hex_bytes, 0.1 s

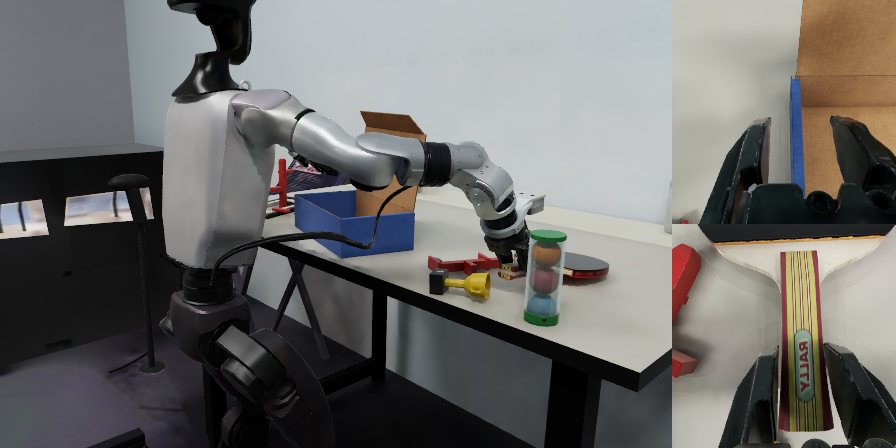R 296 283 889, 41 84 36, 64 1 -77, 27. L -11 193 1354, 71 65 27, 36 -1 -93, 36. Camera 317, 0 23 97, 100 0 0

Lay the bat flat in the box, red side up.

81F8087D6800800800FFF8008008008008008008A4
